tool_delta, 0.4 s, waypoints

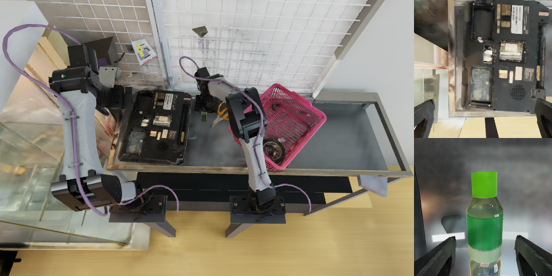R 3 873 608, -13 98 17, 99 13 -1, 51. L -286 595 449, 2 89 46, 100 -1 -2, 90. Camera 896, 2 88 47, 100 -2 0

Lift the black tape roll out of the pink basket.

R504520393504510488488 L500500500
